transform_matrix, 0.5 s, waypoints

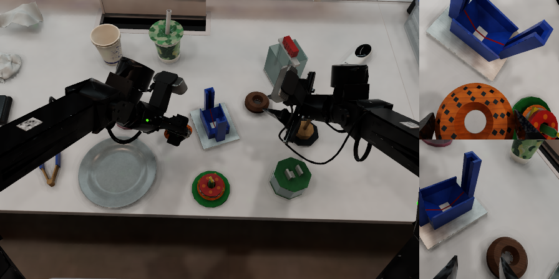R 436 -152 109, 42 74 -52, 91 -38 19, 33. L 370 61 99, 24 -52 -82, -51 -79 34, 63. Camera 8 -6 737, 47 -1 -88, 1 -100 2
right matrix: 0.055 0.906 0.419 0.436 0.550 -0.378 0.745 -0.152 0.833 0.190 -0.519 0.109; gripper: 0.033
left matrix: 0.824 -0.514 0.239 0.370 -0.341 -0.786 -0.516 0.061 0.453 0.343 -0.823 0.099; gripper: 0.063

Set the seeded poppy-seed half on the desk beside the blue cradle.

right matrix: 0.460 0.759 0.461 0.484 0.541 -0.651 0.533 -0.165 0.704 0.004 -0.710 0.045
left matrix: 0.732 -0.351 0.584 0.396 -0.220 -0.933 -0.286 0.072 0.645 0.081 -0.760 0.082; gripper: 0.059
